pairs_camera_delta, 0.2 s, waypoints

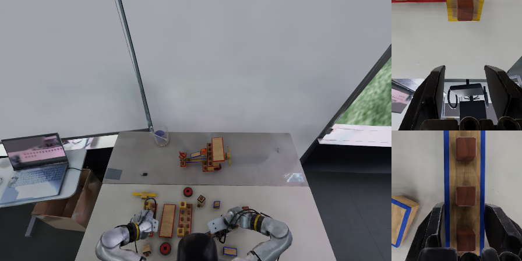R 107 473 950, -34 72 60, -36 -69 62, 31. L -286 445 929, -50 55 67, -2 76 -65, 37. Camera 1086, -2 -65 -76

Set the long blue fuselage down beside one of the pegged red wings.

R: position x=-21 y=-9 z=+0 rotation rx=+0.8 ry=-11.1 rz=-12.2 grip=-31 | L: position x=+0 y=+0 z=+0 grip=-1
